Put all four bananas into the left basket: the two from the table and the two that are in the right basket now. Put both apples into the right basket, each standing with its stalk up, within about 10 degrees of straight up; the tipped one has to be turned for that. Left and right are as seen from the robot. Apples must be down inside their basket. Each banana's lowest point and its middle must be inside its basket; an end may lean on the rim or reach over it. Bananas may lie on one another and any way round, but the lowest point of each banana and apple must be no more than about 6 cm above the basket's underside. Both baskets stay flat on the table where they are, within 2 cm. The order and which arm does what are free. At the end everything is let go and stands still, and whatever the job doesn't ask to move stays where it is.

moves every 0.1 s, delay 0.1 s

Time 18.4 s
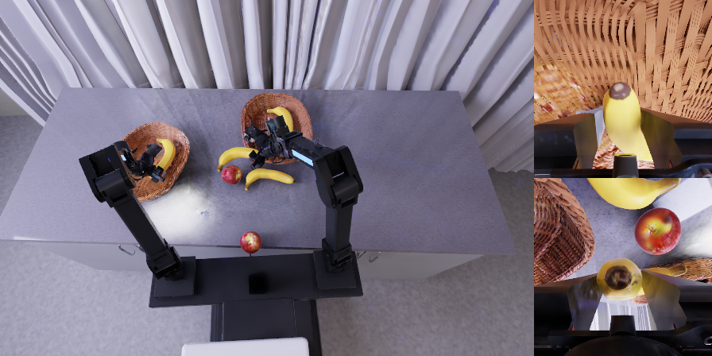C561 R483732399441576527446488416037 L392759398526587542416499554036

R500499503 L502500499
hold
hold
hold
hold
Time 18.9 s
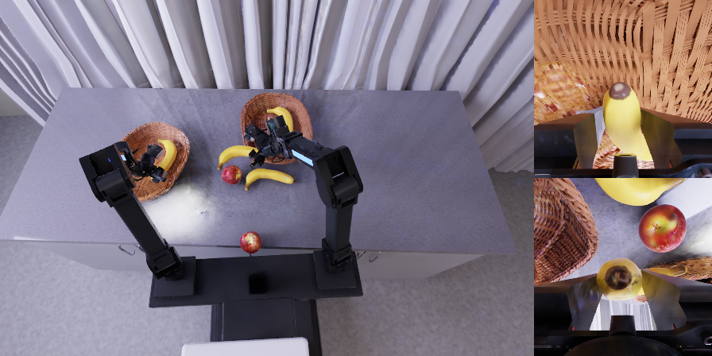C561 R483732400441575529446489417037 L392759398528587541416501554036

hold
hold
L500500500500500500516
L500500500500500500516
L500500500500500501513
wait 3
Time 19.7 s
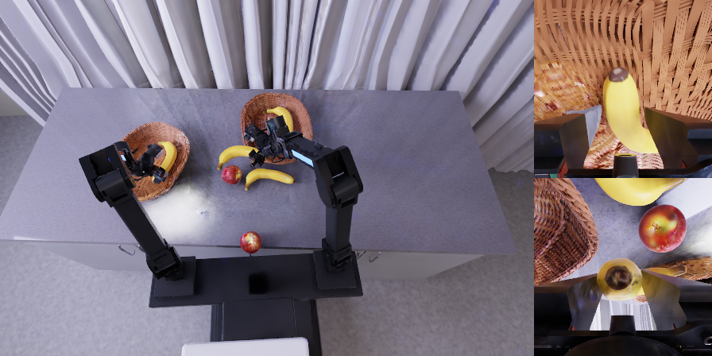C561 R483732400441575529446489417037 L392759398528587542416501555050

hold
L500489499499498500500
L500477498499497498500
L506470502495493495500
L513469506492489491500
L520472507489486489515
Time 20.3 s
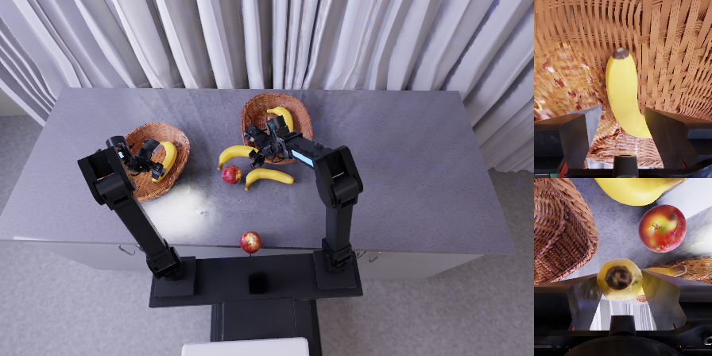C561 R483732400441575529446489417037 L393750399528587541414504550050

L523474506488484489515
L524476505487483489508
L523477505487483490500
L522479504487483491500
L522480503487483492500
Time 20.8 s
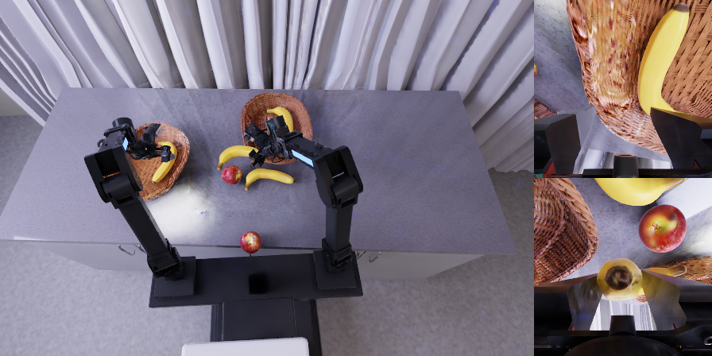C561 R483732400441575529446489417037 L404738404534588533407526526065

L523481502487482492500
L523482502487482492500
L523483502487482493500
L523484502487482493500
L523488501486482493500
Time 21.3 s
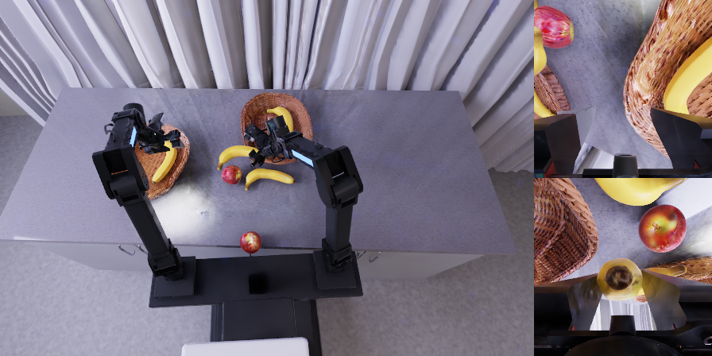C561 R483732400441575529446489417037 L415729407537589526408540496065

L523490501486482493500
L524492500486482494500
L525491501486482494500
L525492501486482495500
L524494500486482495500
